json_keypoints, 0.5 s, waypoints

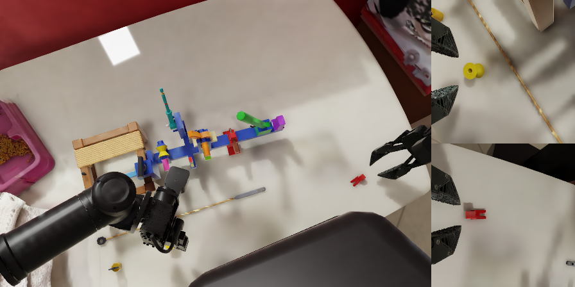R 159 -448 55, -14 48 -87, 96 27 -1, 31. L 161 162 79, -23 14 -96, -58 -81 2, 43. Camera 168 29 942, 23 -8 -97, -33 -94 0
{"right": {"points": [175.4, -505.8, 159.3, 134.1, -455.0, 55.6, 183.3, -441.4, 55.2]}, "left": {"points": [188.9, 145.1, 194.3, 143.2, 136.0, 79.3, 179.7, 187.1, 77.9]}}

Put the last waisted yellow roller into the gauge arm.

{"right": {"points": [175.4, -506.0, 159.4, 133.9, -455.2, 55.6, 183.5, -441.4, 55.3]}, "left": {"points": [183.5, 149.3, 203.3, 146.1, 138.3, 86.0, 180.5, 186.5, 85.5]}}
